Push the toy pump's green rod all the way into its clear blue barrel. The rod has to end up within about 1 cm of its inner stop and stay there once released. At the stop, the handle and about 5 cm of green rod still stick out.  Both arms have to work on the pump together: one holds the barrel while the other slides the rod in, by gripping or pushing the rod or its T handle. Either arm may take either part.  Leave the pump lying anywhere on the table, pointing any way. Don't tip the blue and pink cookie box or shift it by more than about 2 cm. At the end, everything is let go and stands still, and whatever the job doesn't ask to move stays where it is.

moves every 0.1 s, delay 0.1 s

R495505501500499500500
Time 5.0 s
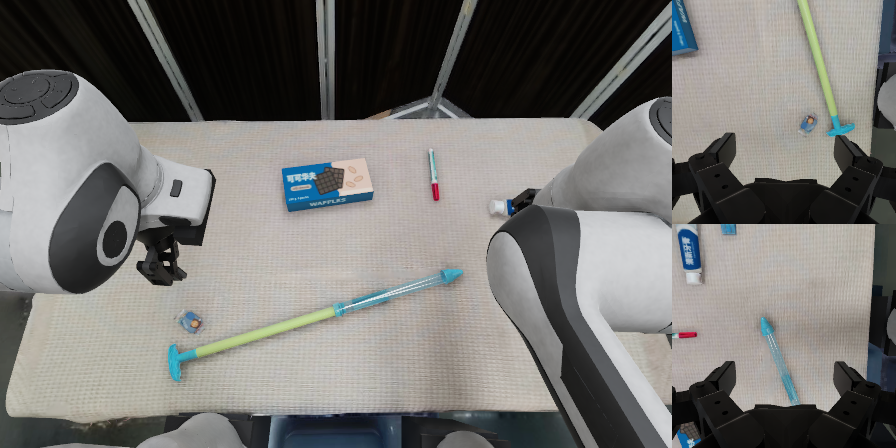C567 R568641294502600501494502400085e561557175 L444643300501600497493497400085e436557184

R490511502500498500500
R478525505500494500493
R470536507500492500493
R465545508499491501488
R466547508499491501494
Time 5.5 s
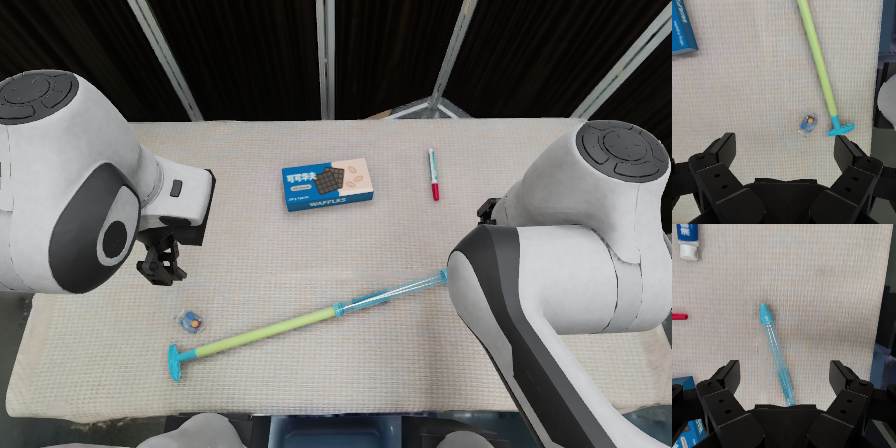C567 R558652295502600501504501400077e562555180 L444643300501600497493497400085e436557184

R468549508500490501489
R469551507500490501494
R474554506500491501488
R478555507500491501493
R484553505500493501495
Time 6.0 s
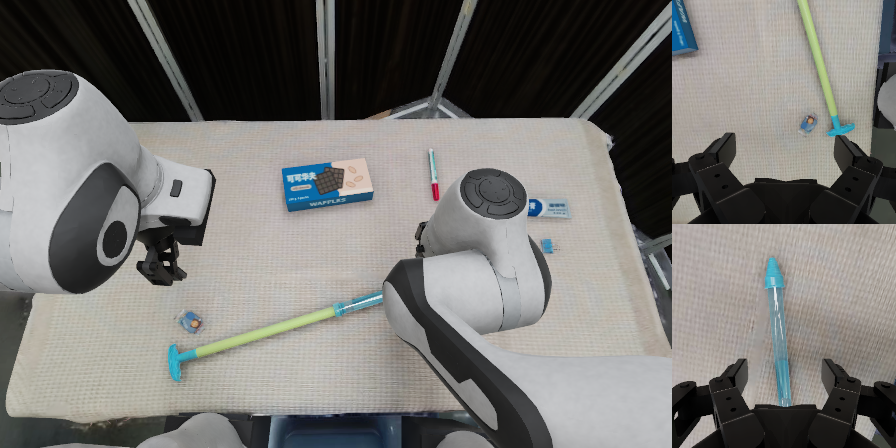C567 R543679298500600500523500403062e561549203 L444643300501600497493497400085e436557184

R488550503500495500500
R495534503
R498522502
R501506502
hold
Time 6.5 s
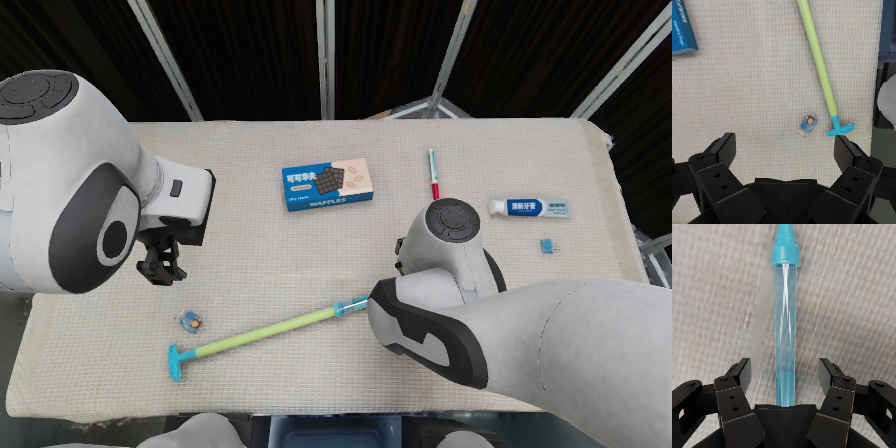C567 R539698299500600500529500404059e558550225 L444643300501600497493497400085e436557184

hold
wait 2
R502506500500500500496
R503513500
R503524500500500500488
R502530500500500500491
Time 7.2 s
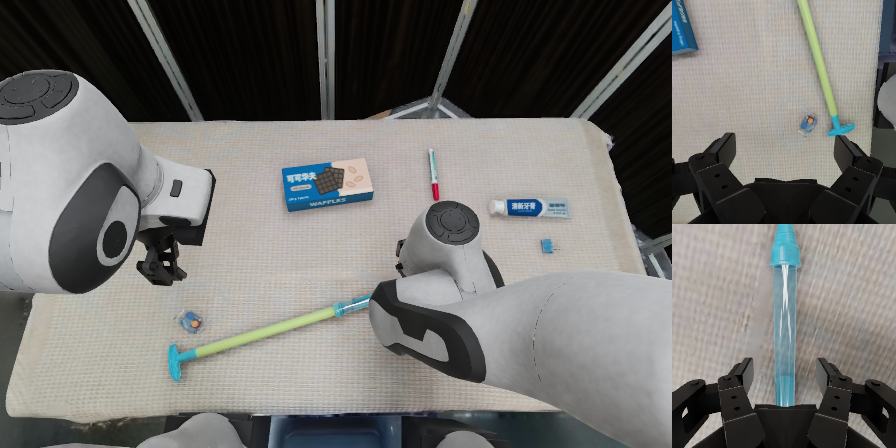C567 R540701299500600500529500404054e558551229 L444643300501600497493497400085e436557184

R502526502500500500491
R501520503
R501512502501500500460
R500509500501500500460
R500504500500500500460
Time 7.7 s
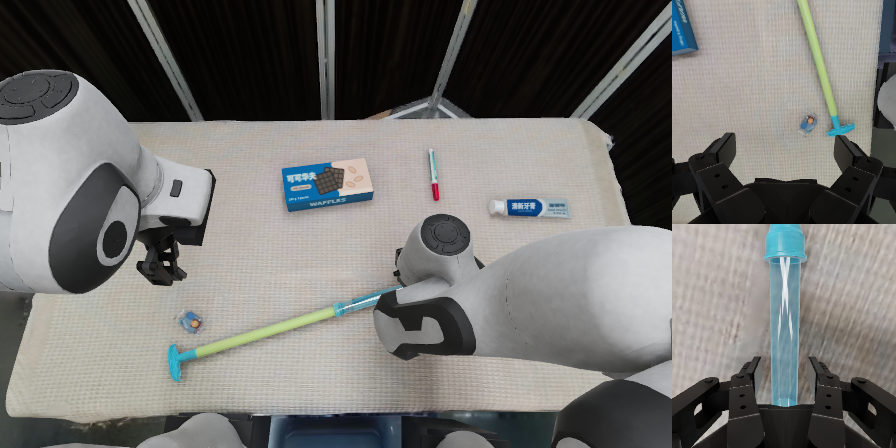C567 R540712299500600500529500404036e557555242 L444643300501600497493497400085e436557184

R500501501500500500469
R500500501500500500477
R500501500500500500478
R500501500500500500478
R500497500 L496504499
R500494500 L492509498
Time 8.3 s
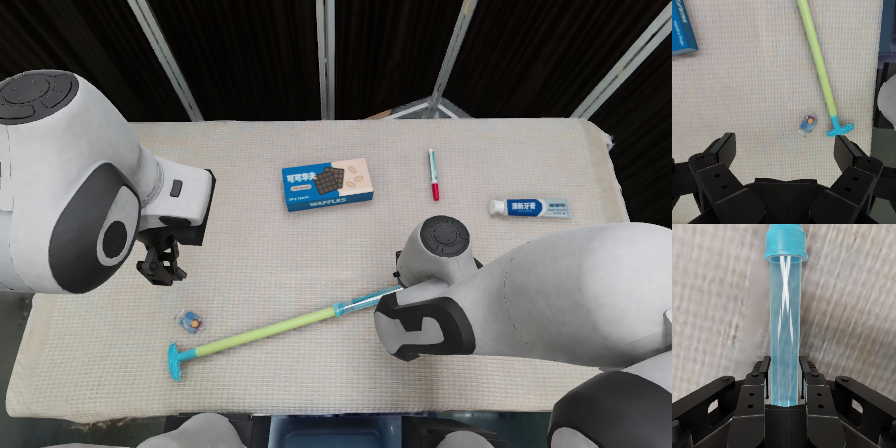C567 R540712299500600500529500404023e557555242 L444644300501600496493497400085e436557184

R500487500500501500490 L482520496501498500493
R500483499 L476529495501497500493
R500483499500503500490 L472536493502497500489
R500485499500506501490 L472539493502497501494
R499492499500507501490 L473541494502497501490
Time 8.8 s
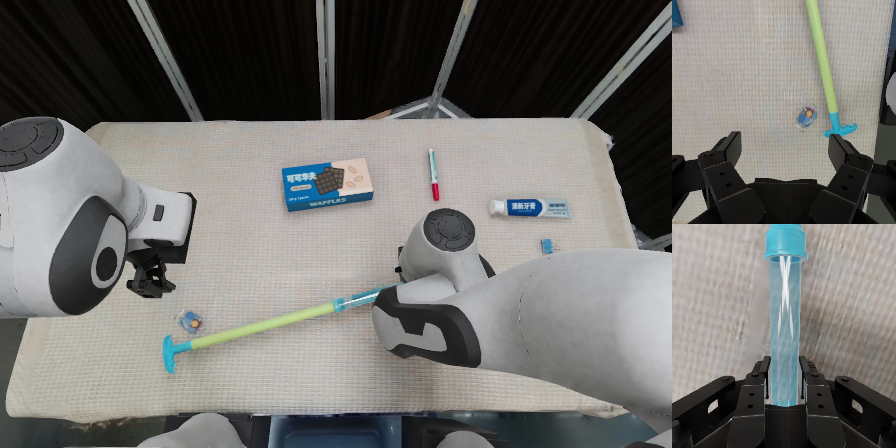C567 R540705299500600500525500403023e558552235 L434657297501600498498498400073e436556185

R499496500500507500490 L475542495501497501494
R500500500499508500490 L478544497501497500490
R500500500500508500490 L481545497501497500494
R500500501500507500490 L486544499
R500500500500506500490 L490541500501499501500
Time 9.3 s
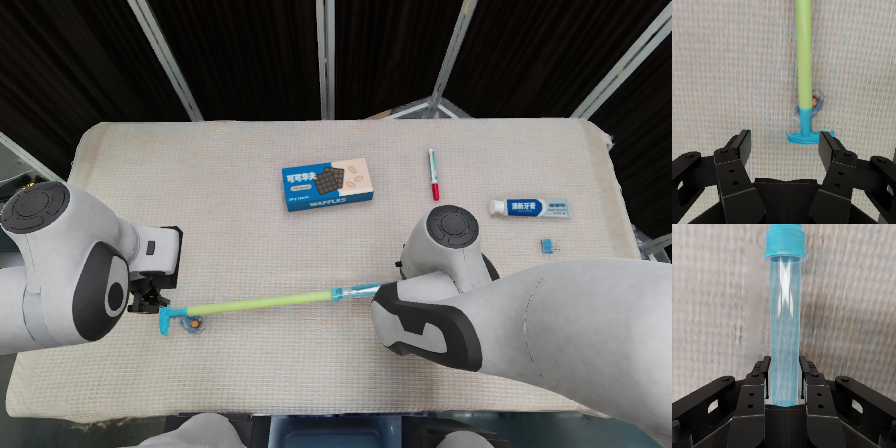C567 R540704299500600500511500401023e558551232 L423679293501600499504499400059e437552196

R500501500500504500490 L495529501
R500501500500503500490 L498518501
L499505501
hold
hold
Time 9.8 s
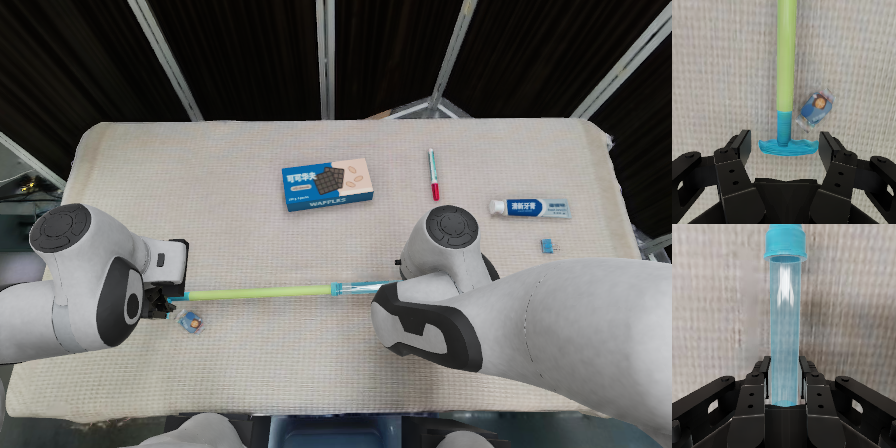C567 R540704299500600500505500400023e558551232 L421690294500600500504500400059e436549210

hold
L500507500
L500514500
L500524500500500500487
L500529502500500500487
L501526502500500500488
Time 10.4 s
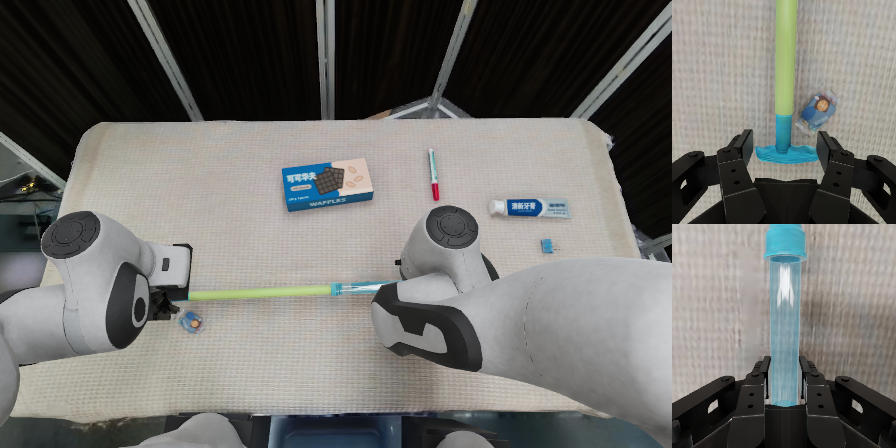C567 R540704299500600500505500400023e558551232 L421697293500600499504499400051e435549217

L501521502
L500511502501500499460
L500507501501500499460
L500503500500500500460
L501502500500500500469
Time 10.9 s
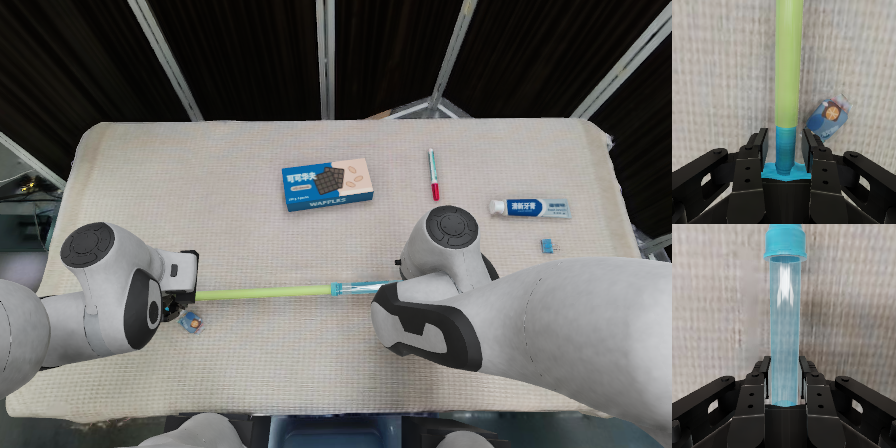C567 R540704299500600500505500400023e558551232 L421705293500600500504500400021e434549231

L501500501500500500479
L500500501500500500482
L500500500500500500482
L506500501500500500482
L512500501
L527500501
L538500501
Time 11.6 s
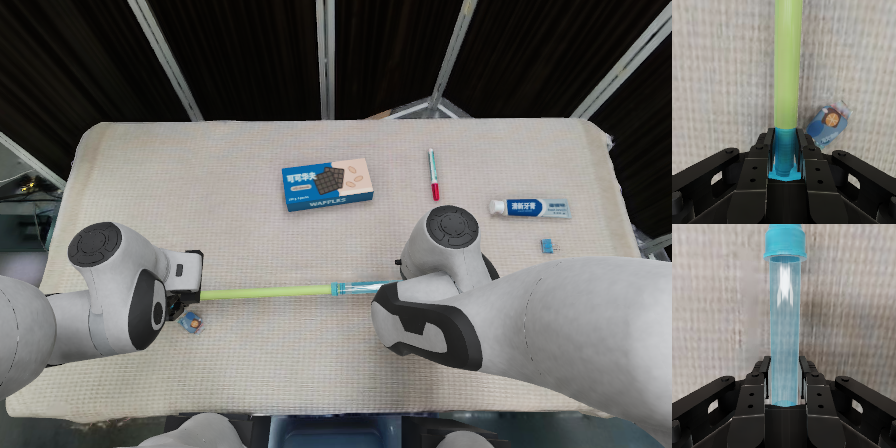C567 R541704299500600500504500400023e558551232 L424705294500600500504500400017e434549232

L547500501
L549500502
R499501500 L549501502
R499503500 L548503502
R500508500 L548507503
